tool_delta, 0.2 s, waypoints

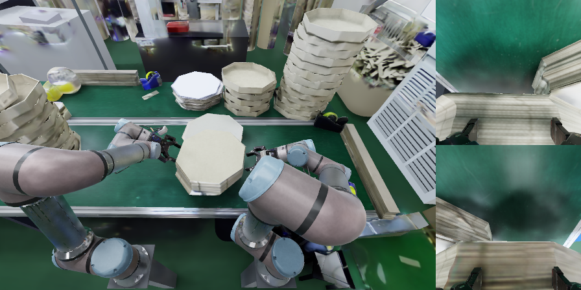R 153 803 545, -83 55 13, -15 0 -99, 86. L -198 805 596, 82 55 -12, 14 0 99, 88. Camera 970, 1 77 63, 100 -1 0

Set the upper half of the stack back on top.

R496480503501500500499 L498521499501499501500
